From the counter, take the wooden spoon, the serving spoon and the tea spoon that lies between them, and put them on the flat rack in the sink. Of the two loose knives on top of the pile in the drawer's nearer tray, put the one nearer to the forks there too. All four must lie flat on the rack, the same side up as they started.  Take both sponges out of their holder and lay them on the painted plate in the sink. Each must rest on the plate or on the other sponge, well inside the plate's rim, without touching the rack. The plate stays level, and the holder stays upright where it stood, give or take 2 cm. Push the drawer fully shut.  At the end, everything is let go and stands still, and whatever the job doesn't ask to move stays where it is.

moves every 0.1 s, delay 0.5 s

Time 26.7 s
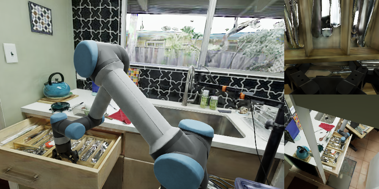C516 R407664416509600498597490479085

R501498502
R501498502
R501498502
R501498502
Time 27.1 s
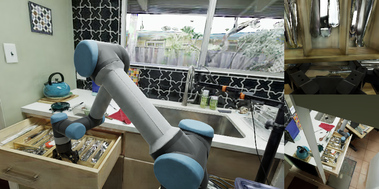C516 R407663416509600498597490479085

R501498502
R502498502
R502497501
R504497501
R505497501
R505498501
R504498501
R503498501
R503497501
R504493501499501497500
R504488501498501495500
R505479500497500488500
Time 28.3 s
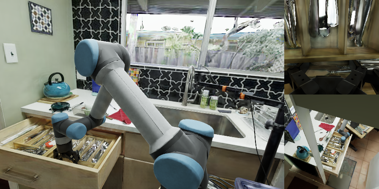C516 R408663416509600498597491479085

R504472499496500484500
R504465497496500480500
R505462496495500479500
R507460494496500479500
R509461494496500480500
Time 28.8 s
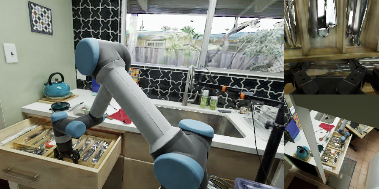C516 R409660416515599496596485478085

R513463494496500483500
R516464495496500485500
R520467494498500491500
R520467495500500496500
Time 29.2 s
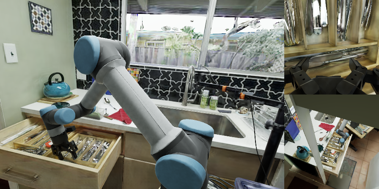C516 R410650415537593492590463480085

R513477497
R505487500
R501495501
R501496501
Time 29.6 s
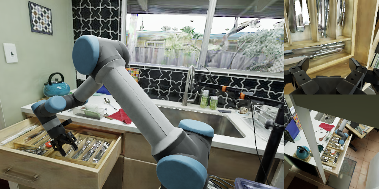C516 R415637413555583487581444482085

R500497500
R500498500
hold
hold
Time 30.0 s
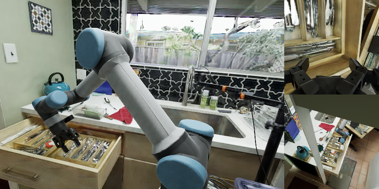C516 R419631411556582488580442482085

hold
hold
R499501501500500501500
R495507502500500504500
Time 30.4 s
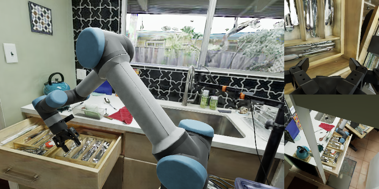C516 R419631411556582488580442482085

R490516503501501507500
R485525504502501511500
R482531505503501514500
R480535505503501516500
R479536505504501517500
R478535505504500517500
R479532505504500518500
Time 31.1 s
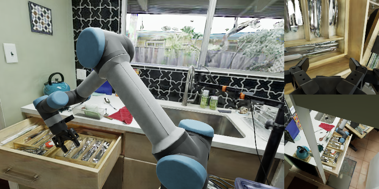C516 R416634412550586488584449481085

R480528505504500518500
R482524504504500517500
R485520503504499515500
R488516502503499512500
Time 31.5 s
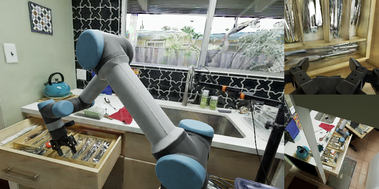C516 R408645414530595493592469478085

R492512501502499509500
R496509501501499505500
R500507500
R501506499
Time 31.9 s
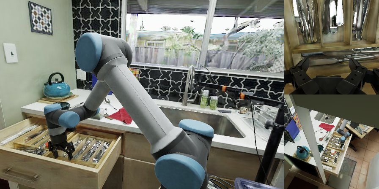C516 R400653416509600498597491477085

R501505499
R502505499
R501504499
R500502499
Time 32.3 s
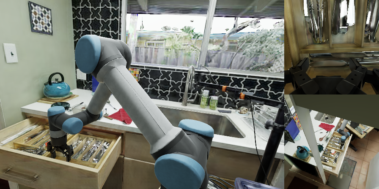C516 R398655417500600500598500478085

hold
hold
R496500501
R493500502
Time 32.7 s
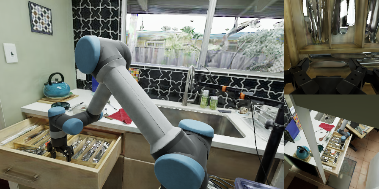C516 R398655417501600500598499478085

R490500502
R490500501
R489500501
R490500500
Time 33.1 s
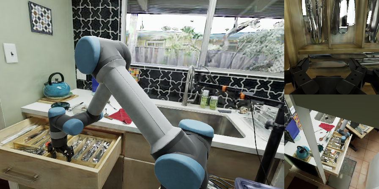C516 R398656417501600500598499478085

R492500500
R494500499
R496500499
R497500498
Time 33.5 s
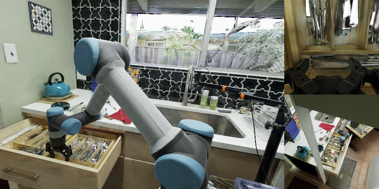C516 R395656418500600500598500478085

R503500497
R507500497
R509500497
R508499499500500499500
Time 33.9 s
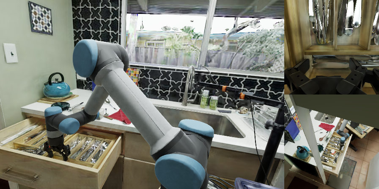C516 R392656419500600500598500478085

R507499499
R506499500500500498500
R506499500
R506498501
